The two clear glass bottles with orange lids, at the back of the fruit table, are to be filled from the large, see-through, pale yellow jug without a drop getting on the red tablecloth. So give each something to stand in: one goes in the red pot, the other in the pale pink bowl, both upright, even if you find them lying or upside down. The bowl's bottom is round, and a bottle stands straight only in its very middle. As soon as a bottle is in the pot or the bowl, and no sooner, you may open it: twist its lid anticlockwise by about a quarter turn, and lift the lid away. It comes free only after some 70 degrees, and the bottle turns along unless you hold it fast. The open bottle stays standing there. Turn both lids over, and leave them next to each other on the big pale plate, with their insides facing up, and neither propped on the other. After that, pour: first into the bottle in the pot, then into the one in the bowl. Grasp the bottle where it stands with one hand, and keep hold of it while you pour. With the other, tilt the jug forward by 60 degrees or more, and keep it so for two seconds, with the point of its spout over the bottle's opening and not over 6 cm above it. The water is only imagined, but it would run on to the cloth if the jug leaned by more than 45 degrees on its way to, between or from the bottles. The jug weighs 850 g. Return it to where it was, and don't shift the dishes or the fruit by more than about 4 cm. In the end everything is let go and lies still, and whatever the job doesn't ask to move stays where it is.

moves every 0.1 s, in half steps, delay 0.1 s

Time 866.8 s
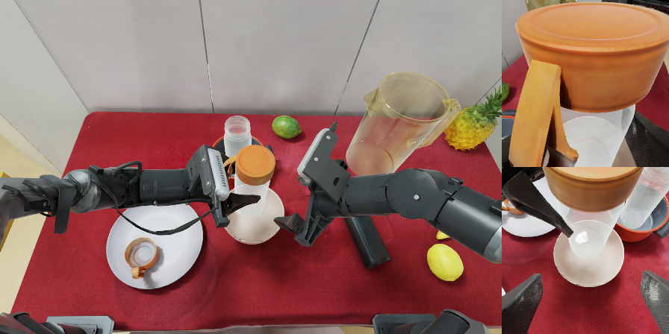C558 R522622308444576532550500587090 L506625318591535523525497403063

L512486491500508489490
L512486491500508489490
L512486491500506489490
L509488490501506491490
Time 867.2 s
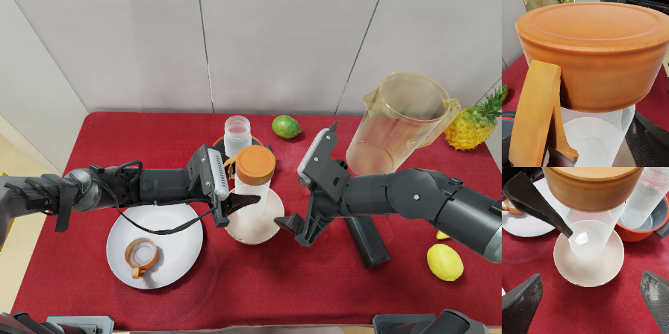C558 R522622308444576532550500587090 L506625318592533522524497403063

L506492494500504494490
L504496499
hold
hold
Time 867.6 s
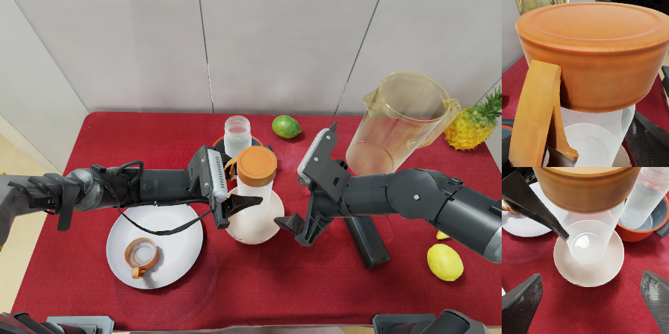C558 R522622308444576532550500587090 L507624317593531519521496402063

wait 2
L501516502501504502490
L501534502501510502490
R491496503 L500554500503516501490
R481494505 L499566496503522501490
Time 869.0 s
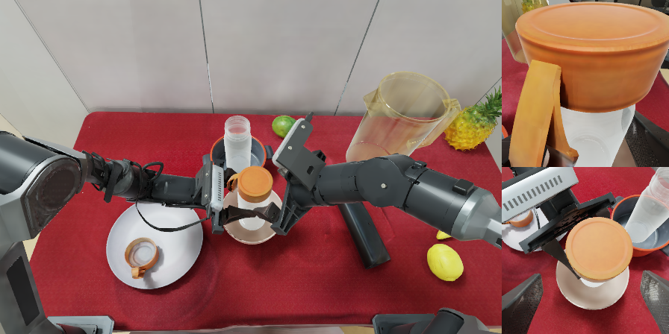C558 R513621312444576532549500587090 L507643318595530503505497400063

R491502510 L499514492500506500490
R495502508 L498514490
R496502508 L497516491
R496502508 L497514491
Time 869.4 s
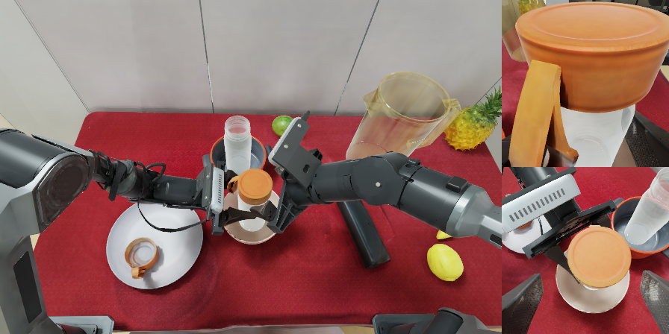C558 R512621312444576532549500587090 L508645318595530502503497400063

R496502508 L497514492
R498500505 L497508492
L498504494
L498504494
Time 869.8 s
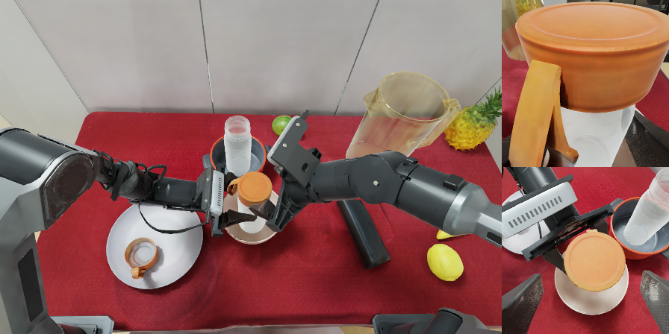C558 R511621313444576532550500587090 L507647317595530501502498400063

L498504494
L498504494
L498504494
L498504494
L499504496
L499504496
L499502496
L499502496
L499502496
L499502496
hold
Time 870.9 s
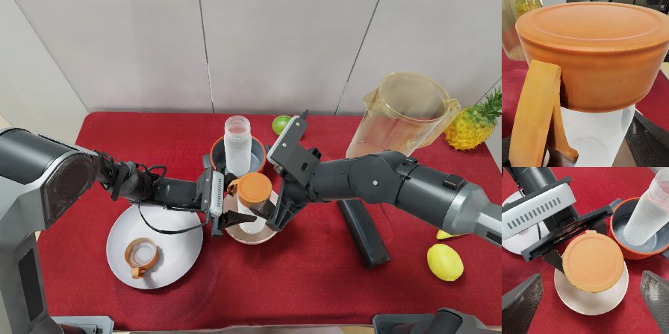C558 R511621313444576532550500587090 L507647317595530501501498400063

hold
R491510505
R484520510502498499500
R478530514
R476532515
R479528512
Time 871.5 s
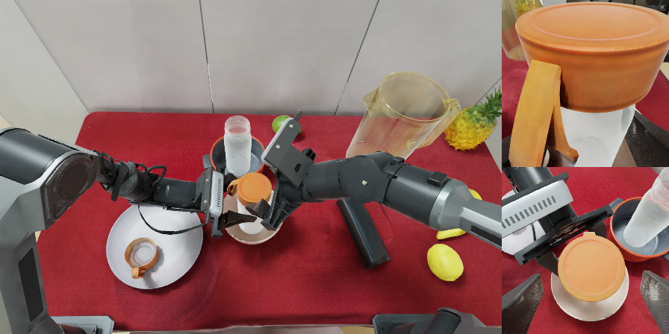C558 R509625315445577532549498587090 L507647317595530501501498400063

R483522511
R484518508
R486516507
R488512507
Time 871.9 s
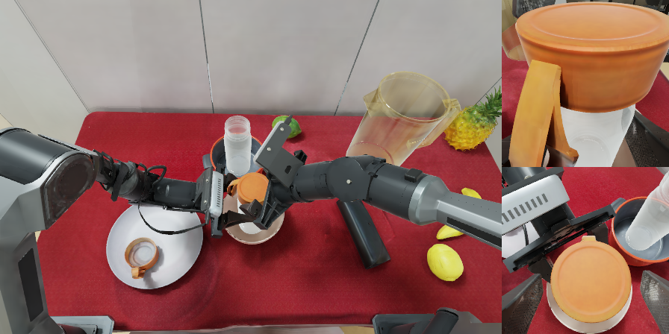C558 R506629317445577532549498587090 L507647317595530501501498400063

R491508505
R492506503
R494504502
R496502499
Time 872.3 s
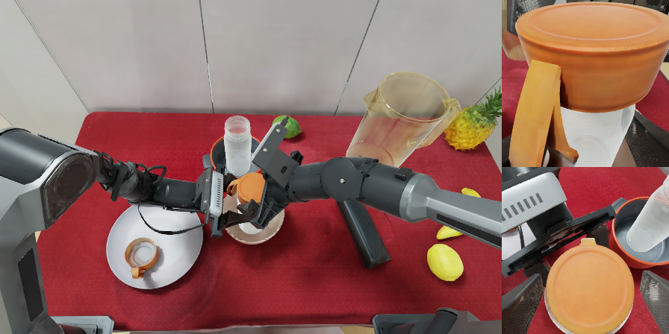C558 R505630318445577533549498587090 L507647317595530501501498400063

R497500499500500500462
R497498499500500500462
R499498498500500500476
R501500502501502502484
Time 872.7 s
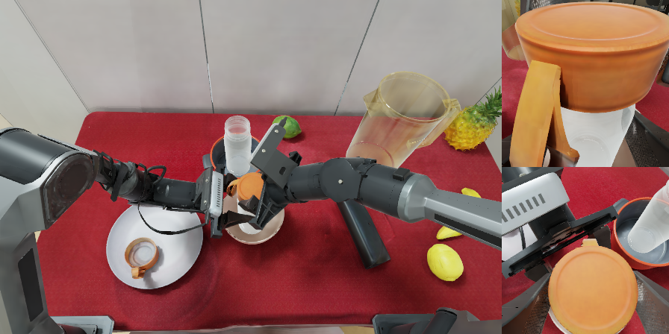C558 R505630317445577532549498587069 L507647317595530501502498400063

R501500502501502502485
R501500502500500500485
R502500499500494500490
R502502499500488500490
R501502497499474498490
R501502496499466498490
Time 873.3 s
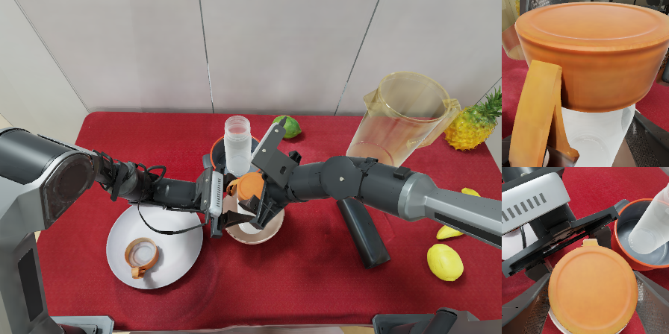C558 R505630318443576531546499589069 L507647317595530501502497400063

R501502496499456498490
R500502494500452500490
R501502491502450499490
R501502491502448499490
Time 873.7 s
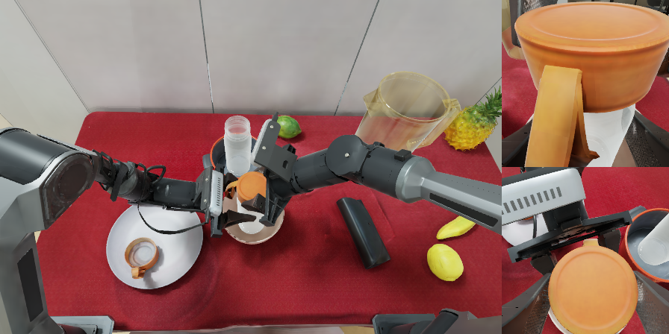C558 R504630318438576518527499596069 L507647317595530501502497400063

R501500491500448500490
R500500489498448501490
R500500489498450501490
R503500490501450502490
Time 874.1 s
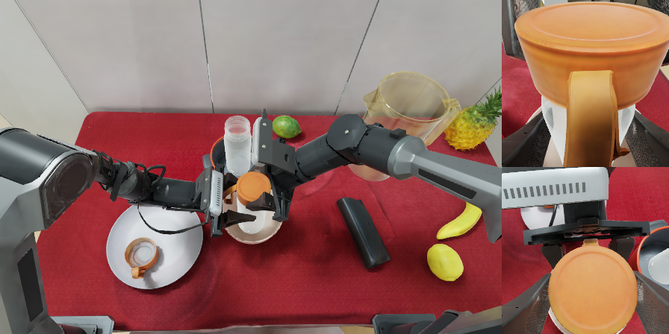C558 R504630317435576501501499600069 L507647317595530501502497400063

R505500490500454500490
R505500490498456501490
R505500492498466501490
R506500494498476501490
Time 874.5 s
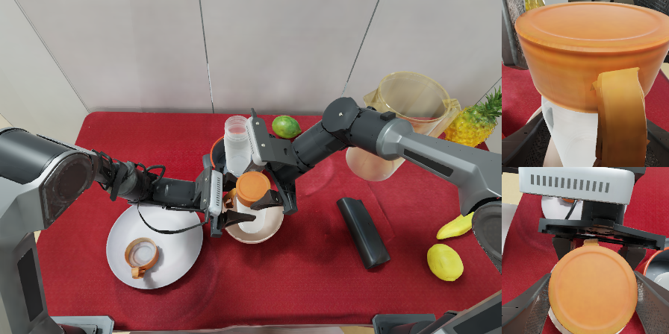C558 R504630317436576487478499597069 L507647317595530502502497400062

R504500494498486501490
R504500494498492501490
R505500496
R505500496
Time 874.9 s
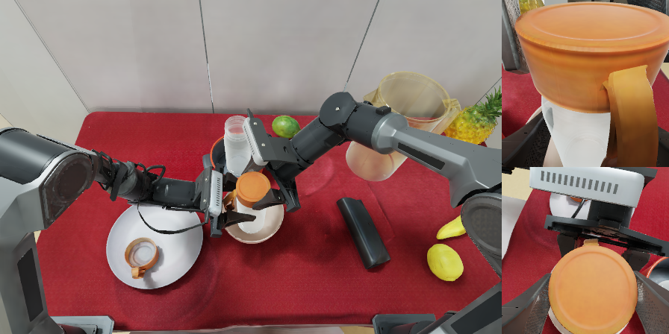C558 R504630317437576482471498596069 L507647317595530501502497400062

R505500496
R503500497
R503500497
hold
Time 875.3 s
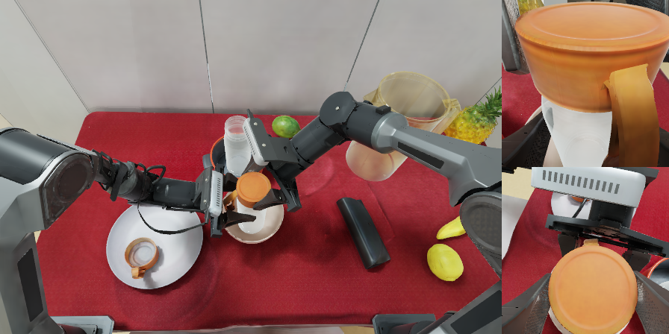C558 R504630317437575481470499595068 L507647317595530501502498400062

hold
hold
R501500497500500500532
R502500499500500500532
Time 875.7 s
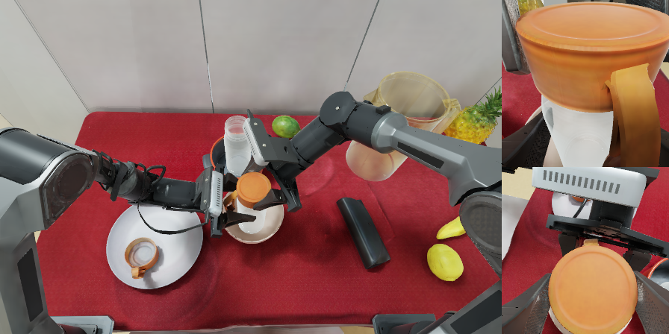C558 R504630317437575481470499595072 L507647317595530501502498400062

R501500497500500500523
R499498496500498500505
R498500494
R498500494
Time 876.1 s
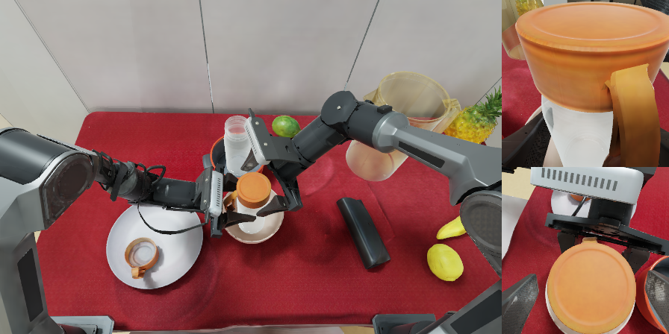C558 R505630317437575481470499595099 L507647317595530501502498400062

hold
R497500499499510498500
R498500501499520498500
R497498503500534500500
R496496508502542499500
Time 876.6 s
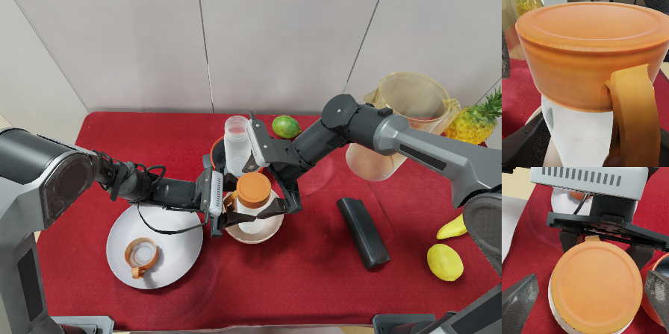C558 R505631316437576483474500597099 L507647317595530501502498400062

R493494511503548501500
R494492513503550501500
R494492513503552501500
R494490513503552503500
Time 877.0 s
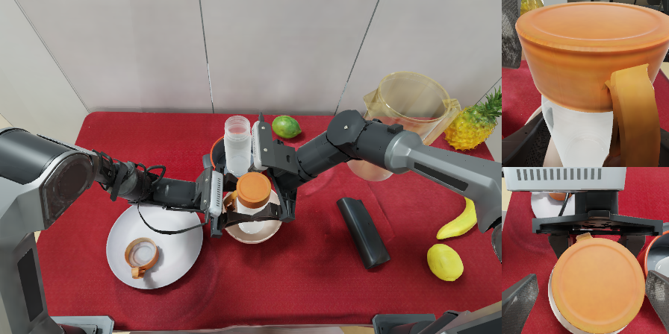C558 R505632316436577498497500600099 L507647317595530501502498400062

R494490513503552503500
R497490514503552503500
R497490516503552503500
R499492515503550503500
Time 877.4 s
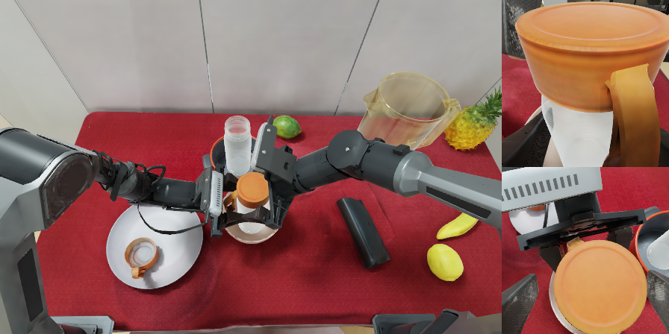C558 R505632316438577514523500597099 L507647317595530501502498400062

R500492513503544503500
R500490513503538503500
R500488513505528502500
R498486513505518502500
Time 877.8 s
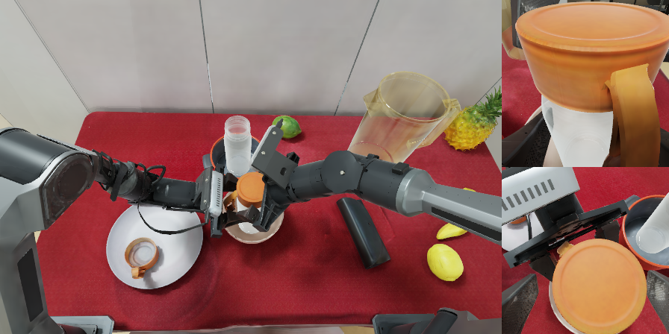C558 R505632316443578527544501590099 L507647317595530501502498400062

R498488511505510502500
R497488510506506504500
R497486510506504504460
R497488510506504504460
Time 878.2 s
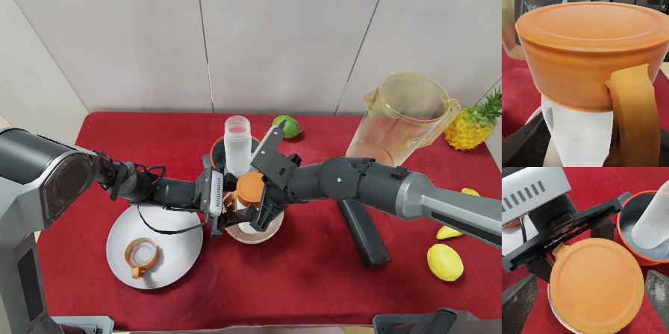C558 R505632317445578530548500588092 L507647317595530501502498400062

R498490507505502502467
R497494503503502501485
R497494503503502501486
R497494503503500501486
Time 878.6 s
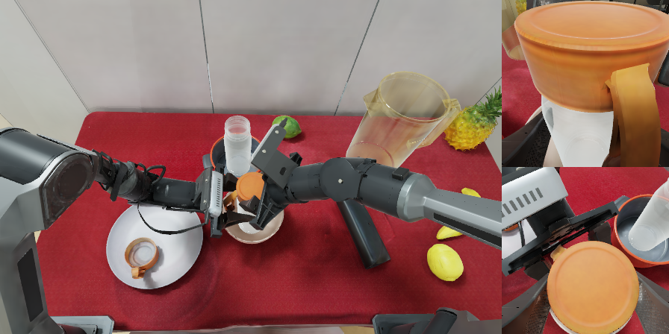C558 R505631317445577532549499587067 L507647317595530501502498400062

R499496503503492501490
R501498502502486499490
R500498500500476500490
R497498499500468500490
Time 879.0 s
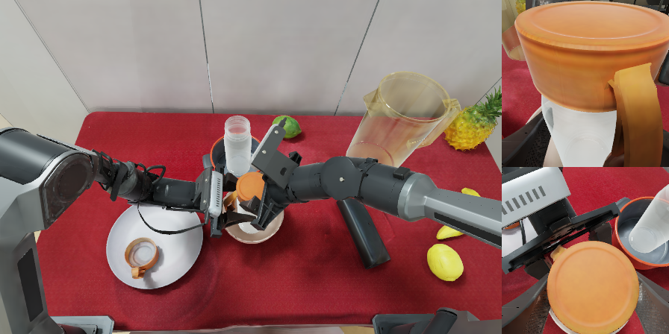C558 R505631317444577530545498589067 L507647317595530501502498400062

R497498499500458500490
R496498499500454500490
R497498497498452501490
R497498497498450501490
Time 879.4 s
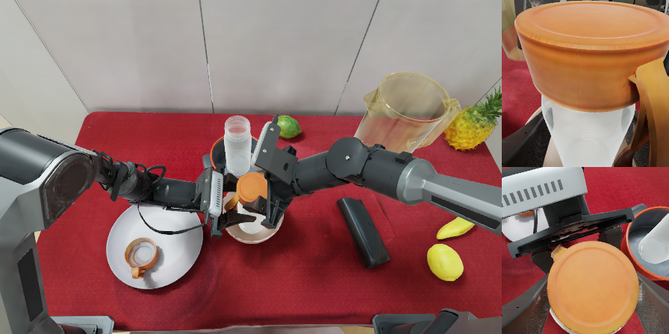C558 R505631317439577518526498597067 L507647317595530501501498400062

R496498495499450503490
R496498495497452503490
R497502492497452503490
R497504492496452501490
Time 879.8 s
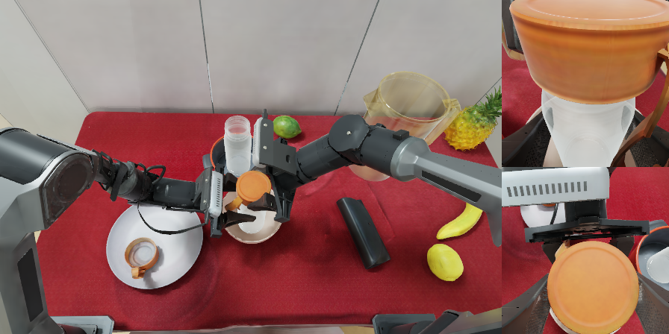C558 R505630317436577502501498600067 L507647317595530501502498400062

R499504492496454501490
R500504494496456501490
R501504496496466501490
R501502496496474501490
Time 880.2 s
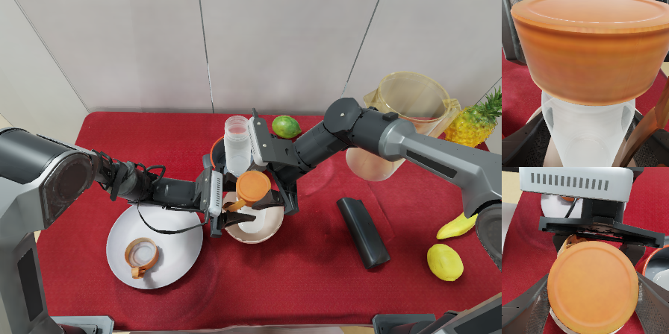C558 R505630317437576488479498598067 L507647317595530501502498400062

R500502494499482503490
R501502491501484502490
R501496491501488502490
R501490491501488502490
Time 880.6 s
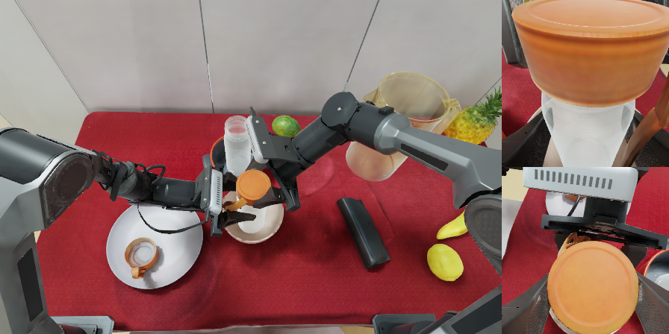C558 R505630318437576484476500597067 L507647318595530502503496400062

R500480494501490502490
R500470494501494502490
R500458494499498504490
R500448494499504504490
R500450494499506504490
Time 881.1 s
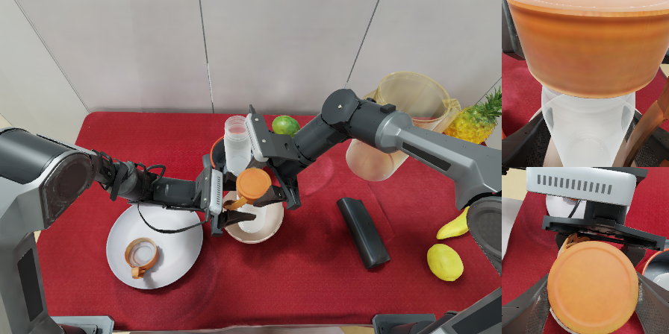C558 R505628318438577485475499597067 L507647318595530502503497400062

R500462494497506503490
R499480496
R500492494
R502498493
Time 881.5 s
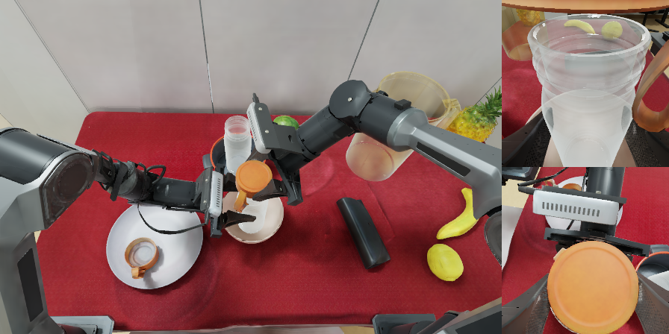C558 R504622318436576489479497598067 L507647317595530501501499400062

R502498493
R502498493
R502498493
R502498493
R502500493
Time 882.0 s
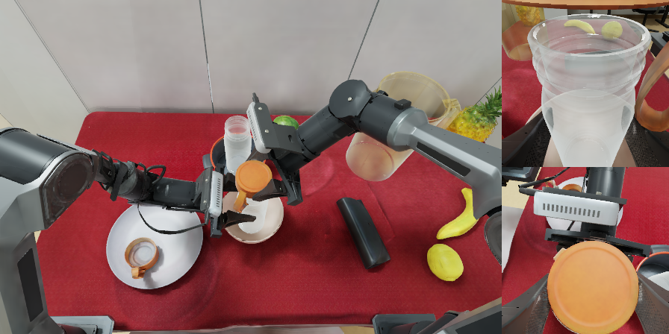C558 R504622318436576488479498598067 L507647317595530501501499400062

R501500497
hold
hold
hold
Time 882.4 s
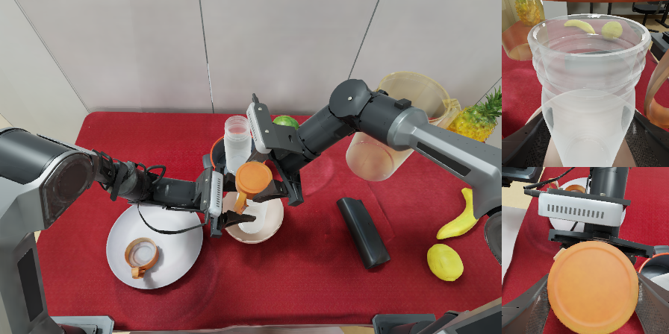C558 R504622317436576487478499598067 L507647317595530501501498400062

hold
R499494503494508500490 L501500502498500501538
R497484503488516502490 L499500503501500502538
R496476506481526505490 L499500503501500502527
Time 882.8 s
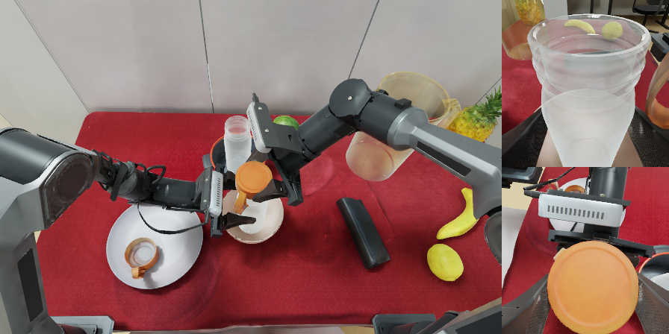C558 R504621317436575487480500598067 L507647317595530501502497400082

R494468506477530506490 L499500503503500501507
R490462512474534510490 L484494502
R488462513474536510490 L467488503503498501500
R485466516472536510490 L445478501503492501500
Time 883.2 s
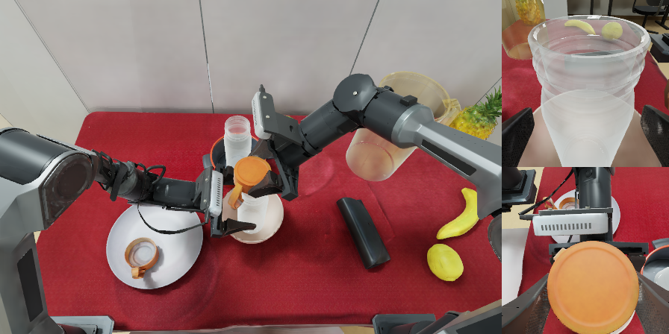C558 R503617318432572488495512599067 L506646317595530501502497400099

R481468518470536511490 L428468501500484500500
R478470521468536512490 L424456502497476497491
R476472521468536512490 L427446503494470496491
R475478524466534512490 L441438507488466491495
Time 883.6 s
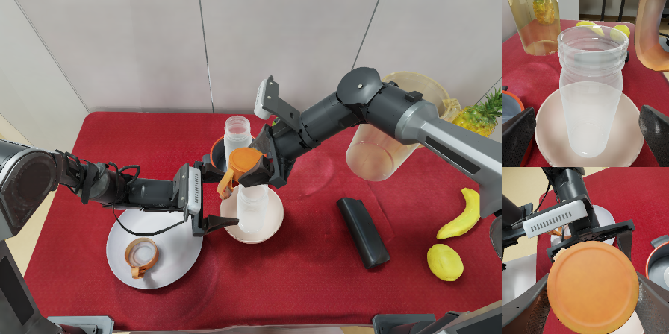C558 R501612320426567490513528595067 L496641317595530510512496401093

R473484527465532510490 L452434513481464490500
R472488529464532511490 L461432521477464485500
R472490529464532511490 L463432522475466484500
R472490529464532511490 L460436525474466482500
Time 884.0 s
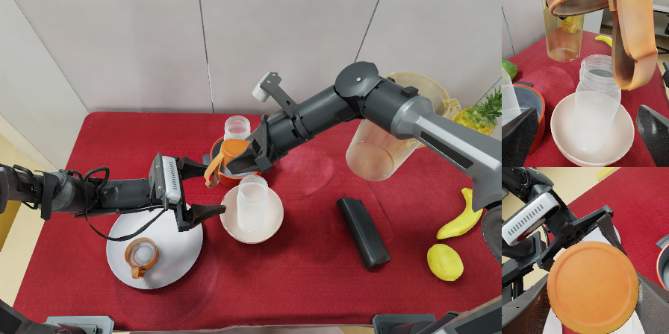C558 R497609323421561491526547585067 L488630319593526525529486405090

R471490532464532511490 L458438526476466481500
R471492532464530511490 L456440526475466479500
R471492532464530511490 L456440526475468479500
R470494530462530512490 L457444528475468477500
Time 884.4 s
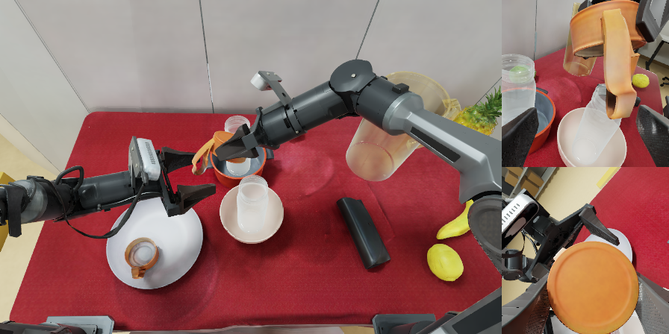C558 R493607326417555491535564568067 L483619322591520538542470414090

R470494530462528512490 L458448530475470477500
R471496532462528512490 L458454532475470477500
R470496530462526512490 L460458531475472477500
R470496528462526512490 L462464535477472477500
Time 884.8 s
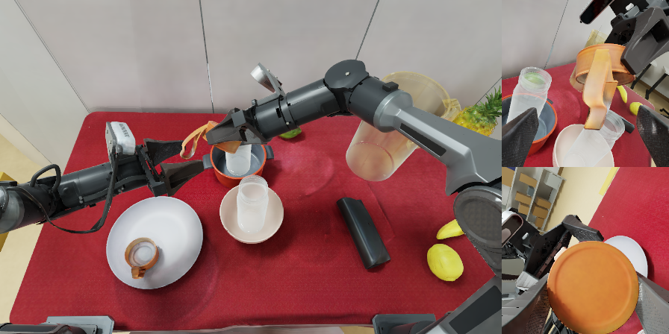C558 R489605330413548493540578548067 L477609326586513548549453426090

R471496525460524512490 L463468539477474477500
R471498525459524511490 L464470543477474477500
R473500525459524511490 L466470546477476477500
R473500525459524511490 L473476542482480481500
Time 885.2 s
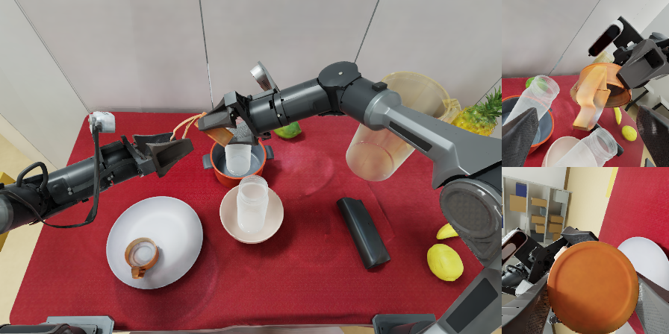C558 R485604333409542495540589524067 L473605330581509557549437440090

R475500524459522511490 L476482534489484487500
R475500524459522511490 L483490523495490493500
R477500523459520511490 L487494517497492499500
R477500523458520509490 L490496514
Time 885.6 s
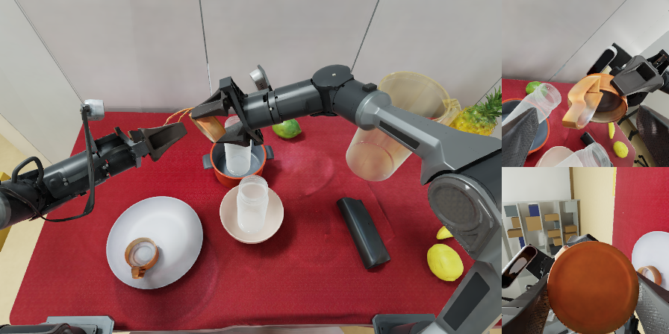C558 R481603336407536497536593499067 L470602334579507562547428448090

R478500523458520509490 L491498512
R480500520457518509490 L491496512
R482502519457518511490 L491496512
R486504514470514506490 L493496509
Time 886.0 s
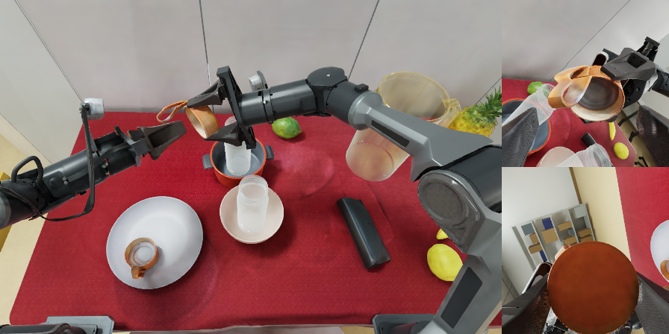C558 R478603338405531498530592474067 L470602335578508562548428449090

R488504513470512506490 L496498506
R486502514467514508490 L497498503
R486502514463514509490
R486502514462514507490
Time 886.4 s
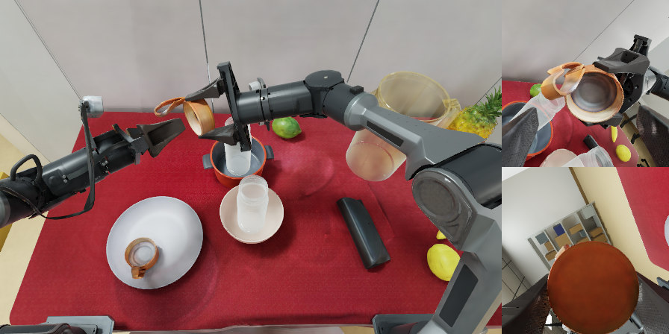C558 R477602340404526500524587456067 L469602336577508563549429450090

R490504512470510506490
R491506510478508504490
R495506508488506502490
R496506506494504502490
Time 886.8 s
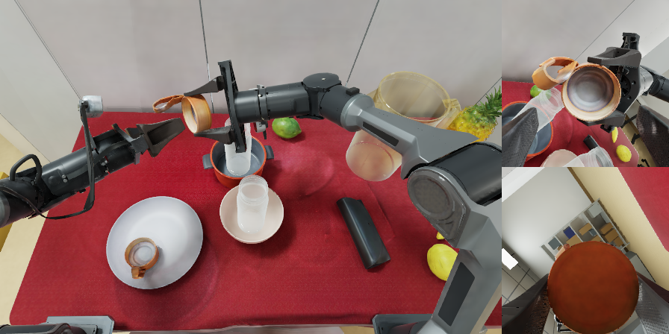C558 R476602341403523501519580442067 L469602336577508564549429450090

R495506504
R495506504
R495508504
R497510503
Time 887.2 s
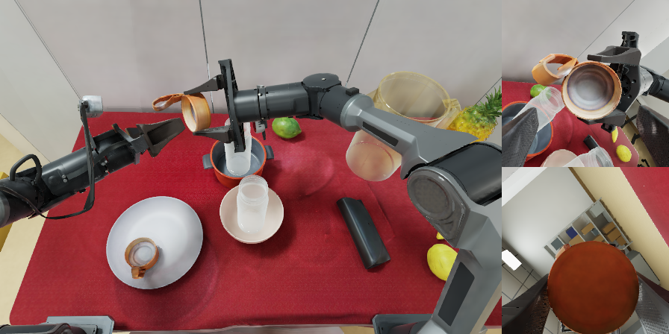C558 R476601341403522501517579441067 L469602336577508564549429450090

R499508503
R498504501
hold
hold
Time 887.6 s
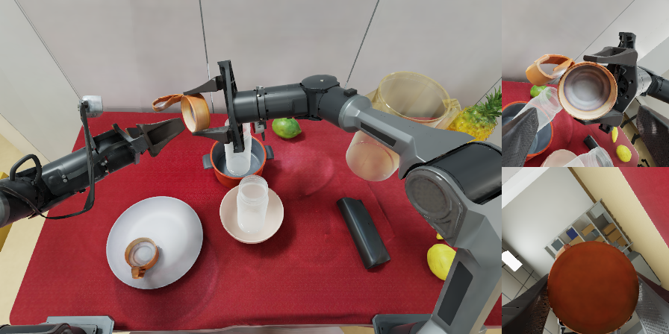C558 R475602342403522502517579441067 L469602336577508564549429450090

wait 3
L512500509
L522500520503500501500
L532500531503498501500
L539506537
L539510537501496502500
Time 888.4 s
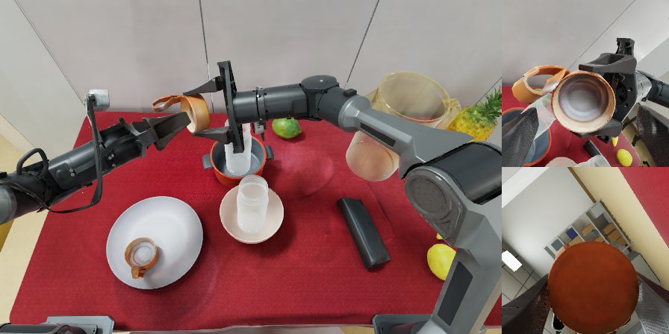C558 R475602342403523502517579441067 L472600339576507564549430449090

L536512534
L526512525
L516512515
L509510507
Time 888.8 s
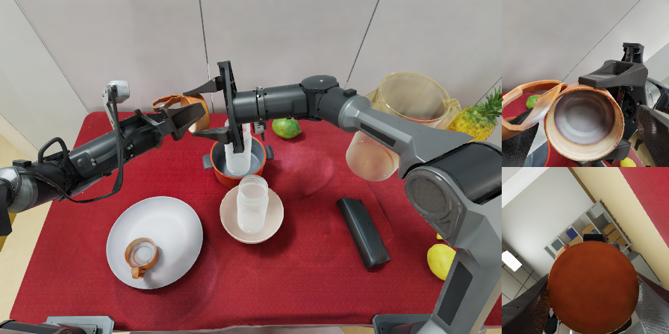C558 R475602342403523502517579441067 L477601344575506565550430449090

L508510504
L505512502498500501461
L504512501498500501461
L504512501499500503475
